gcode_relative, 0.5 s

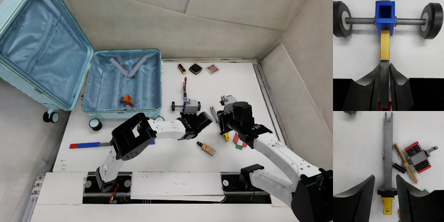R 274 -235 78, 71 18 -68, 30 -95 6, 37. L 320 -64 28, 84 0 -54, -1 -100 -1, 14. Camera -115 39 850, 51 0 -86, -1 -100 -1

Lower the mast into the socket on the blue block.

T1 G91 G1 X-0.5 Y-0.6 Z-0.2 A-0.1 B-0.1 C0.0 S37.3
T2 G91 G1 X0.0 Y0.0 Z0.0 A0.0 B0.0 C0.0 S0.0
